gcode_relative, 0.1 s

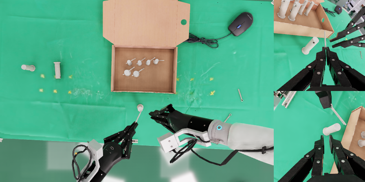R 336 -49 82, 4 62 -78, 85 39 35, 12. L 302 17 96, 71 -60 -37, -34 -75 56, 3. Camera 455 -1 871, -4 1 -100, 1 -100 -1

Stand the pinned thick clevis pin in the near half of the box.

T1 G91 G1 X-0.8 Y0.8 Z-9.3 A2.3 B5.5 C-9.0 S41.0
T2 G91 G1 X-5.0 Y10.1 Z-4.7 A5.8 B-3.8 C-4.2 S0.0
